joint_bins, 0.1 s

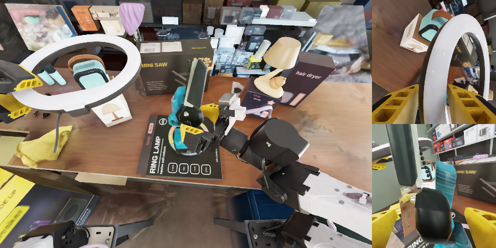R joints 38 68 28 41 -15 13, 275 -40 249, 60 80 1, 78 -58 -24, 94. L joints 6 64 89 -69 15 -51, 275 295 349, 72 -18 -67, 48 -56 67, 36. Camera 63 -7 548, 54 -2 -84, -2 -100 1

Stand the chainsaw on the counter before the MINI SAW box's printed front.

129 132 130 130 129 128 255 128 128 129 128 128 128 0
